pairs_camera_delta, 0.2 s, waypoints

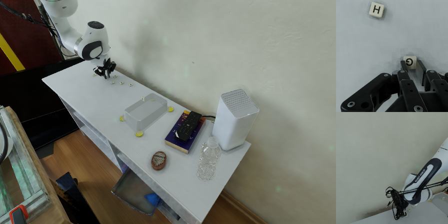R -382 -224 1048, -18 48 86, 78 -46 42, 21. Camera 577, -3 -71 -70

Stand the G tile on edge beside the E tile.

rotation rx=+0.0 ry=-0.1 rz=+0.0 grip=-21
